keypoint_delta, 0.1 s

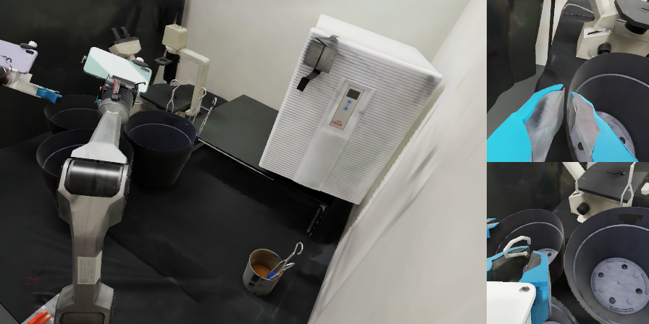R -248 516 878, -21 56 80, 98 15 15, 5. L -462 600 1018, 39 48 78, 92 -19 -34, 1. Camera 775, 16 55 82, 96 -28 0

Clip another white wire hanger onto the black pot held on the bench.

R498526499505516489496514488 L500500500496501502504499498
